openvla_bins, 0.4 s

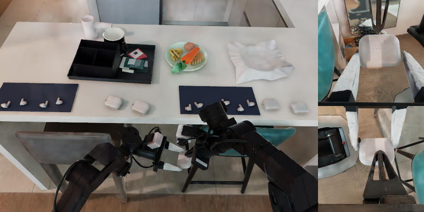R 92 155 764, -52 40 76, 27 -77 59, 0. L 72 177 800, 96 23 -14, -27 76 -59, 59. Camera 751, 2 -61 -79

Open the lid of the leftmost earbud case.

132 132 130 128 128 128 0 128 128 128 128 128 128 49
